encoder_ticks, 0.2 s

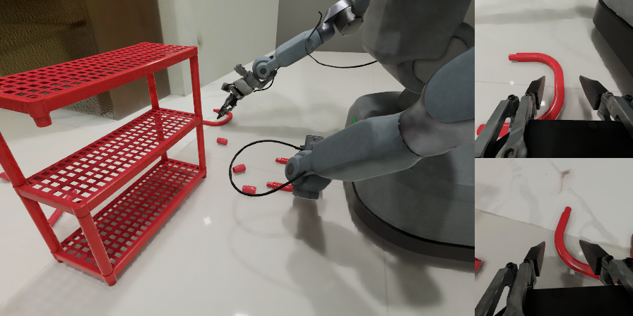R joints -50 51 -3 61 44 -16 -4, 554 -372 55, 66 11 -74, 16 -99 0, 56. L joints 58 -48 33 -79 -3 -19 35, 154 7 51, -11 -83 -54, -99 13 1, 55. Camera 255 755 554, 16 -83 -54, -98 -18 0
1474,2634,2013,2745,2546,1863,1997,56,2713,1504,2427,1149,2010,1828,2452,55

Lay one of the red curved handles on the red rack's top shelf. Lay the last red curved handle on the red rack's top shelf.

1496,2657,2001,2694,2533,1882,1983,46,2711,1477,2432,1182,2026,1818,2441,46
